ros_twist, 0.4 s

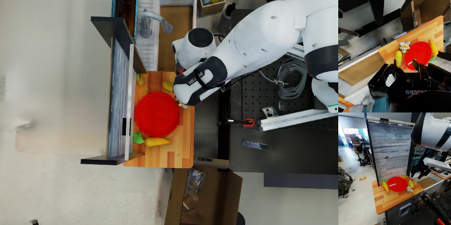R 517 13 115, 11 21 -97, 37 90 24, 57. Camera 547 225 1275, 1 -9 -100, -100 -7 0

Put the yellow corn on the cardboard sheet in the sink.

twist: {linear: {x: 0.015, y: -0.013, z: -0.041}, angular: {x: 0.01, y: 0.01, z: -0.01}}
gripper: {position: 0.057}
